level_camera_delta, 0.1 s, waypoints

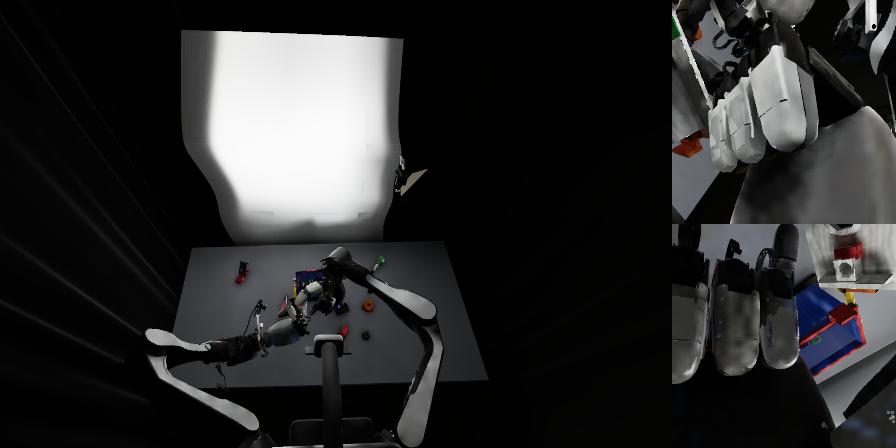R -73 1004 416, -87 39 -30, -38 -92 -9, 90, tips 25 135 75, 29 17 84, 25 75 10, 40 75 -2, 55 74 -17. L -113 1026 407, 38 82 43, 91 -40 -3, 31, tips 34 -102 70, 35 -44 72, 16 -73 11, 30 -72 -4, 44 -72 -18. Camera 1192, 2 79 62, 100 -3 0

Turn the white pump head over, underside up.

R496522501500500496505t500499500i500501500 L499500500500499500469r500500500
